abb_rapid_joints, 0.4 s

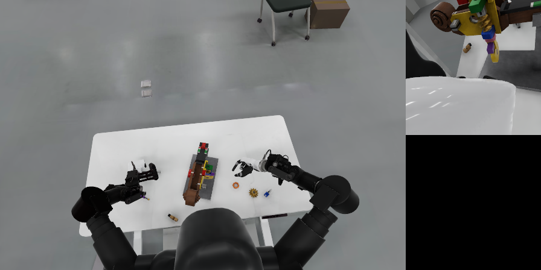R joints 111 -49 -46 98 -5 11 -7, 377 -159 197, -29 84 -45, 92 12 -37, 26, tips -57 133 184, -66 177 196, -55 135 143, -77 133 138, -98 136 136. L joints -81 35 37 -82 49 23 30, 479 298 57, 3 -14 -99, 100 2 3, 30, tips 25 134 192, 31 181 203, 30 137 150, 52 135 148, 72 138 148. Camera 2 -7 1229, 50 -1 -87, -6 -100 -2
T_ROB_R: MoveAbsJ [110.8,-49.2,-46.4,97.8,-4.7,10.5,-7.2], vmax, fine, tool0;
T_ROB_R: g_MoveTo 26.1;
T_ROB_R: Set_thumb [-57.3,133.2,183.9];
T_ROB_R: Set_index [-65.6,177.3,195.7];
T_ROB_R: Set_middle [-54.9,134.7,143.2];
T_ROB_R: Set_ring [-77.2,133.3,137.7];
T_ROB_R: Set_little [-97.7,136.4,135.6];
T_ROB_L: MoveAbsJ [-81.4,35.3,37.2,-81.5,49.2,23.3,29.9], vmax, fine, tool0;
T_ROB_L: g_MoveTo 29.8;
T_ROB_L: Set_thumb [25.4,133.8,191.7];
T_ROB_L: Set_index [31.3,181.1,202.8];
T_ROB_L: Set_middle [29.7,136.9,150.5];
T_ROB_L: Set_ring [52.1,134.6,147.7];
T_ROB_L: Set_little [72.3,137.5,148.2];

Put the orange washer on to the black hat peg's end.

T_ROB_R: g_MoveTo 30.0;
T_ROB_R: Set_thumb [-57.2,133.4,183.8];
T_ROB_R: Set_index [-65.3,176.5,195.5];
T_ROB_L: MoveAbsJ [-71.5,45.4,30.8,-69.0,40.8,14.4,0.4], vmax, fine, tool0;
T_ROB_L: g_MoveTo 34.4;
T_ROB_L: Set_thumb [25.2,134.3,191.5];
T_ROB_L: Set_index [31.2,181.0,202.8];
